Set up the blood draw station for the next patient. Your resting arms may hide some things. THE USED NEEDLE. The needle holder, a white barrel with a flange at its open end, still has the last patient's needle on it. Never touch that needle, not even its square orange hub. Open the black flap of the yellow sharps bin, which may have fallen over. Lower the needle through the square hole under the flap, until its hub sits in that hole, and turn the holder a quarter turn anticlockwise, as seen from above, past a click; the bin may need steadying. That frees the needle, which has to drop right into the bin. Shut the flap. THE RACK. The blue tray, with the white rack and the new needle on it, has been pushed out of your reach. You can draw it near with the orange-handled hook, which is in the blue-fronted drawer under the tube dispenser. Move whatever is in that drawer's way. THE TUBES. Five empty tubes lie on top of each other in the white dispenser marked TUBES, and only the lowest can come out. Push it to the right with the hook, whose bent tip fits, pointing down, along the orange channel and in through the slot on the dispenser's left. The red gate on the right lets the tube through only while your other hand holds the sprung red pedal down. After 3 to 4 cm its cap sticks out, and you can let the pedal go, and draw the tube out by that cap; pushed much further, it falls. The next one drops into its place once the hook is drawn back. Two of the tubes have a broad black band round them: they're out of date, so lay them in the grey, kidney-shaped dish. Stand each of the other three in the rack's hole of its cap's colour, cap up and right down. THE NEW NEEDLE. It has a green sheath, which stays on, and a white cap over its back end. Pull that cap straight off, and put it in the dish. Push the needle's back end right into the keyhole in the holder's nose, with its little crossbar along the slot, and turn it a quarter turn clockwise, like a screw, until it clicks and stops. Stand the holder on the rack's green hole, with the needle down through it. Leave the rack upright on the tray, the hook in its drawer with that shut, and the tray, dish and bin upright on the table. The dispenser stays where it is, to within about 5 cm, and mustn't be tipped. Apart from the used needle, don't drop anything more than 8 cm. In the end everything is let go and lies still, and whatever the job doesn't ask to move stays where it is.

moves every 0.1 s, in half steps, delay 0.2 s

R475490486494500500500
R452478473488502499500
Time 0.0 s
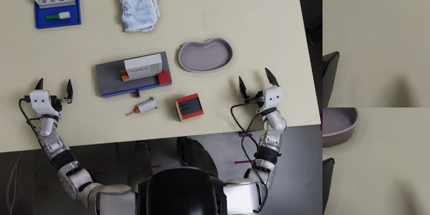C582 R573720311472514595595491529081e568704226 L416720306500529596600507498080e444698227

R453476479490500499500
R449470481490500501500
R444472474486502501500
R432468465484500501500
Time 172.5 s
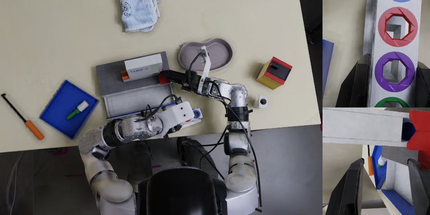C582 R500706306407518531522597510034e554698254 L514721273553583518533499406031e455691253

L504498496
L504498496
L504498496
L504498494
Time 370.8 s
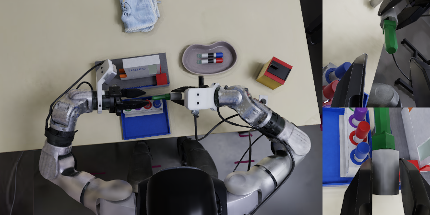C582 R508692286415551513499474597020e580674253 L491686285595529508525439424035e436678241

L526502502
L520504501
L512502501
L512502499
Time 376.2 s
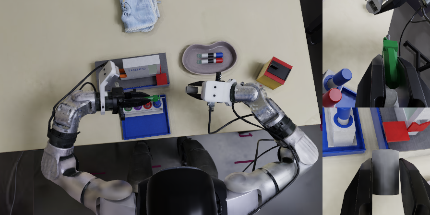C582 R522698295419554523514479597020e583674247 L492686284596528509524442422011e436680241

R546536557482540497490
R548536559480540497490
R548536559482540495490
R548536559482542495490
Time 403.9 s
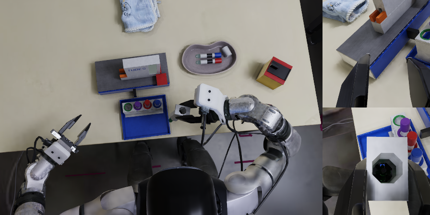C582 R509682273413549500510517598026e576678255 L446695271559524577568536436030e430660207

R459510507509484483490 L487488509
R467512510507488482490 L492492505
R465506512509488485490e466464526 L494494506
R459500511513484487490e460458527 L494494506
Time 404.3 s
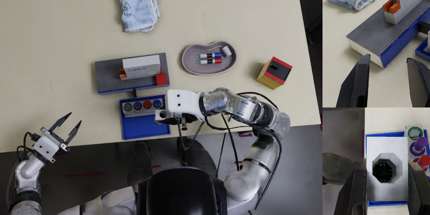C582 R498683271421560487492510599026e566671265 L441694273556527578572530438030e430658208

R475502512509492493490 L494496504
R477502511506494494490 L494496504
R477498513508494495490 L494496504
R475494512510494495490 L494496504
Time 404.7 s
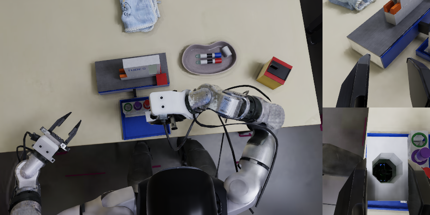C582 R493684270426565483483507598026e562666269 L441694273556527578572530438030e430658208

R479496515508496495490 L494496504
R481496513508496495490 L494496504
R481494515508496497490 L494496504
R481494513510496497490 L496496504
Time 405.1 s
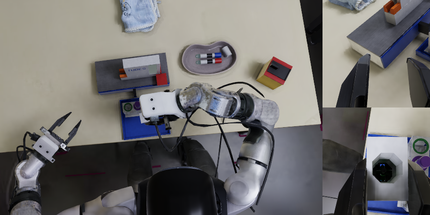C582 R490684270430569480477505597026e558664270 L441694273556527578572530438030e430658208

R483494513508498499490
R489494513506500500490
R493492516506504500490
R495490514506504500490
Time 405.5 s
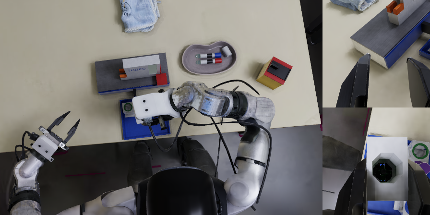C582 R487684269433571478473504596026e555662271 L441693273555527579572532438030e430658208

R495492514506504500490
R497492514506504502490
R495492512506504502490
R495492512506504502490
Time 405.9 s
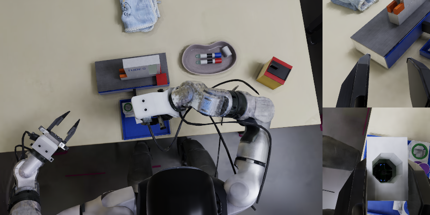C582 R487684270433571479473504596026e555662271 L441693273555527579572532438030e430658208

R495492512
R497492512
R497492512
R497494510
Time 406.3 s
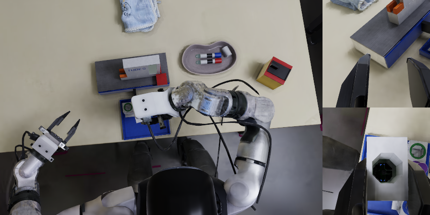C582 R487684270432571480474503597026e555662271 L441693273555527579572532438030e430658208

R497494510
R497494510
R497494510
R497494510
R497494508
R497494508
R497494508
R497494508
R497494508
R497496508
R497496508
R498496506
R498496506
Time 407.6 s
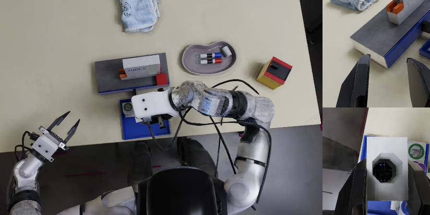C582 R487684270432571480474502597026e554662271 L441693273555527579572532438030e430658208

R498496506
R498496506
R498496506
R498496506
R498496506
R498496504
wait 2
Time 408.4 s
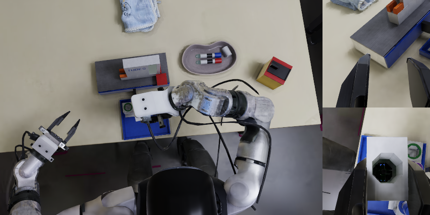C582 R487683271432571482475501597026e554662271 L441693273555527579572532438030e430658208

hold
R477500517
R454500535
R445512546
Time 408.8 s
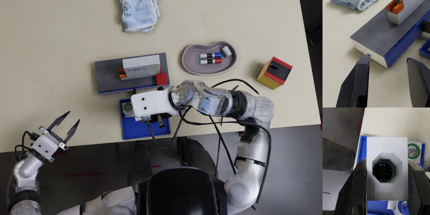C582 R486683272432571482475501597026e553661272 L441693273555527579572532438030e430658208

R455522547
R463524540
R474516528
R485518519
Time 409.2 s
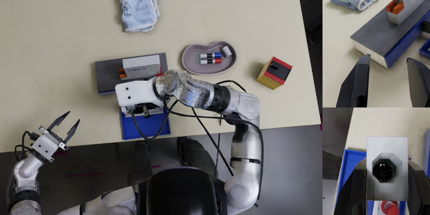C582 R477685278432570481474501597026e546660273 L441693273555527579572532438030e430658208

R489522513
R491522509
R493520508
R496516506
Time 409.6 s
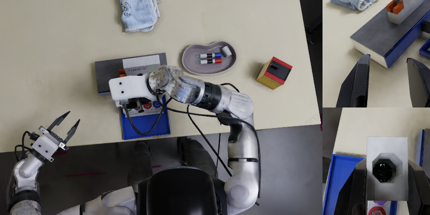C582 R473688281432571482475501597026e542661273 L441693273555527579572532438030e430658208

R498516502
R500516500
R502518498
R500516498
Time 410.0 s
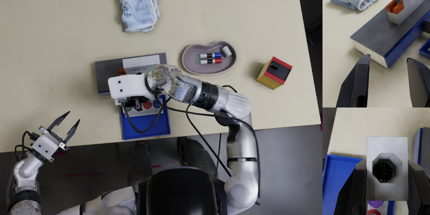C582 R473691282432571482476501597026e541663273 L441693273555527579572532438030e430658208

R500512496
R500506498
R500502496
hold
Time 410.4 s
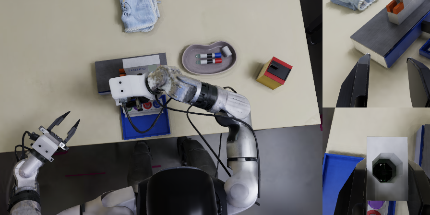C582 R473693283432571482476501597026e542664273 L441693273555527579572532438030e430658208

hold
hold
hold
hold
hold
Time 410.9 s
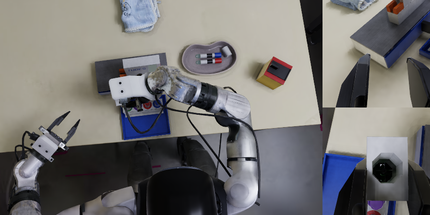C582 R473693282432571482476501597026e542664273 L441693273555527579572532438030e430658208

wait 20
R500506500
R500510498
R500514498
R498514496
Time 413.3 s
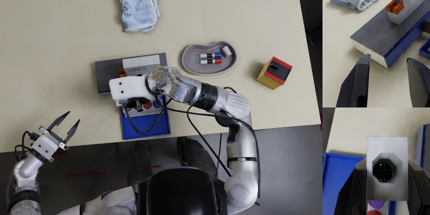C582 R473694282432571482476502597026e542665273 L441693273555527579572532438030e430658208

R498516498
R498510498
R498510500
R498512500
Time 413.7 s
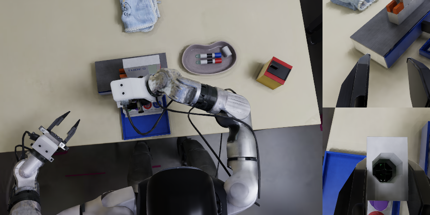C582 R473697282432571482476502597026e542667272 L441693273555527579572532438030e430658208

R498516500
R496516498
R496512498
R496512498
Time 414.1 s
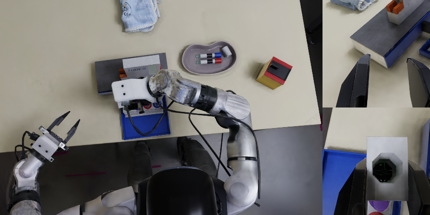C582 R474699282432571482476502597026e543668272 L441693273555527579572532438030e430658208

R496514498
R496516498
R496516500
R496516500
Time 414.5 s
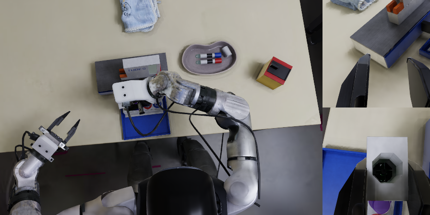C582 R474702281432571482476502597026e543670272 L441693273555527579572532438030e430658208

R496510500
R498510500
R498512500
R496516500
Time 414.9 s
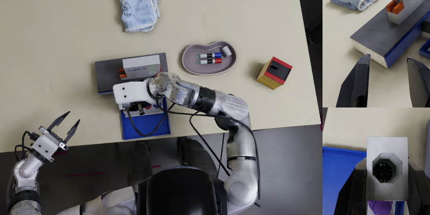C582 R473704281432571482476502597026e543671272 L441693273555527579572532438030e430658208

R496516500
R496516500
R498510500
R498504500
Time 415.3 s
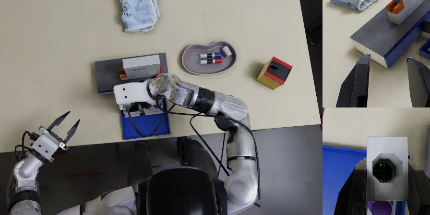C582 R473707282432571482476502597026e543673271 L441693273555527579572532438030e430658208

R498504498
R498504498
hold
hold
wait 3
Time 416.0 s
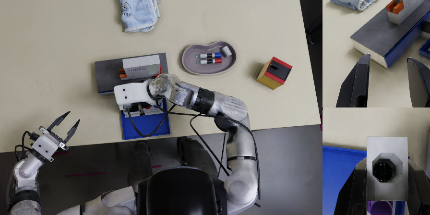C582 R473707282432571482476501597026e543673271 L441693273555527579572532438030e430658208

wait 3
R500502498498500498519
R500502500498500498519
R502502500498500500515
R500496502
R500494502
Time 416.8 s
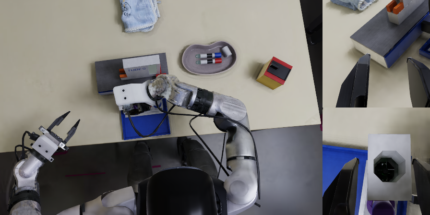C582 R473708281432571482476502597043e542673271 L441693273555527579572532438030e430658208

R498492502
R498492502
R498492502
R500492502
R508482505
R518472505
R528460508
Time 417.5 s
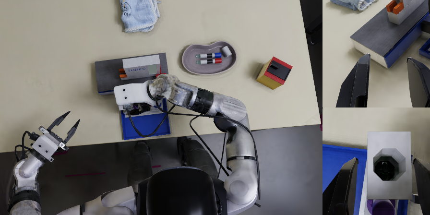C582 R474709281432571482476502597043e543673271 L441693273555527579572532438030e430658208

R530454506
R534452502
R540454501500500504500
R553458489500504506500
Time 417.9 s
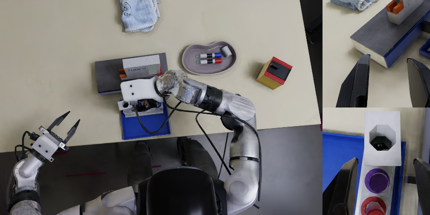C582 R480703284432572483477501597043e549670271 L441693273555527579572532438030e430658208

R563462480499508510500
R554470477497506510500
R552472473499506510500
R558474474499508512500
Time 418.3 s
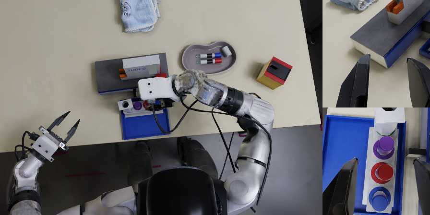C582 R491698282430570486482501598043e560669268 L441693273555527579572532438030e430658208

R568476472499510512500e573516453
R566476470499510514500e570514444
R568478472501510514500
R566480474503510512500
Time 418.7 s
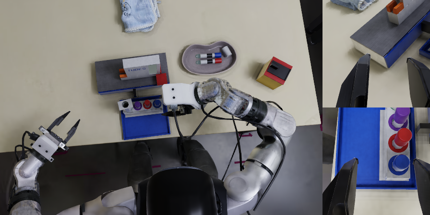C582 R503696278425566490489502599043e573670261 L441693273555527579572532438030e430658208

R539482481503504510500
R529484484503502510500
R529488486501502510500
R533490486501504508500
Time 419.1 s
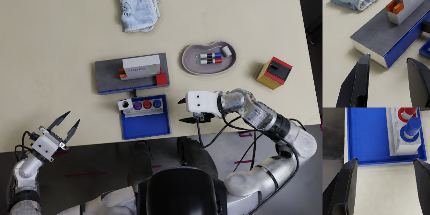C582 R513695275422562496495501600043e582670250 L441693273555527579572532438030e430658208

R525488490501502508500
R519488491502502506500
R514490493
R514492493502502504500
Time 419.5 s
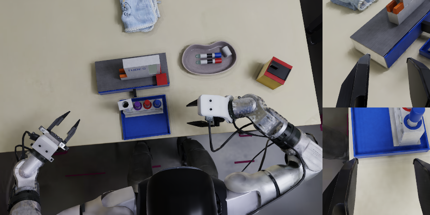C582 R519695273420560498499501600043e586668244 L441693273555527579572532438030e430658208

R514494495
R514494495500502504500e507498478
R512492495e507500480
R510494499
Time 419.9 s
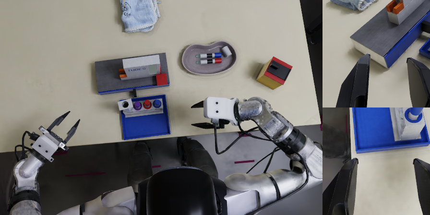C582 R522695272419559499500501600043e588667240 L441693273555527579572532438030e430658208

R506494500
R504496502
hold
hold
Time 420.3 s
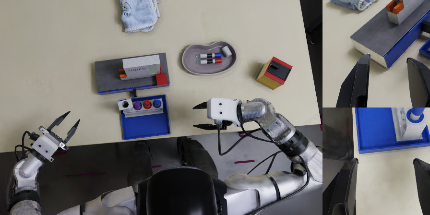C582 R523694272418558499500501600043e588667239 L441693273555527579572532438030e430658208

hold
hold
hold
hold
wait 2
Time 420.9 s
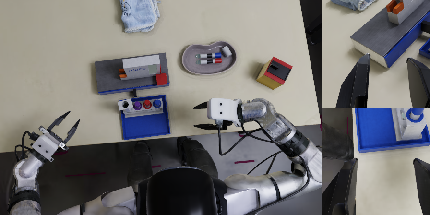C582 R523694272419558499499501600043e588667239 L441693273555527579572532438030e430658208

hold
hold
hold
hold
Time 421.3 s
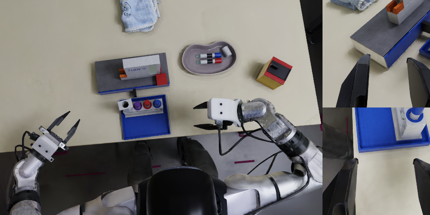C582 R523694272419558499499501600043e588667239 L441693273555527579572532438030e430658208

hold
